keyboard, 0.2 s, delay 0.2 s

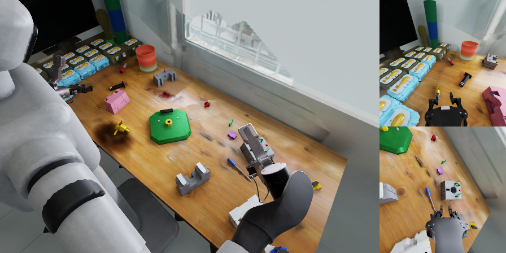R 236 629 339, 12 76 63, 89 -36 27, 20. L -527 677 796, 24 50 83, 96 0 -28, 38. Camera 735, 0 78 62, 100 0 0

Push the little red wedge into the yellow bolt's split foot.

R> d6 f2 s5 k3 q6 l3 x1 L> a2 f1 q1 x1
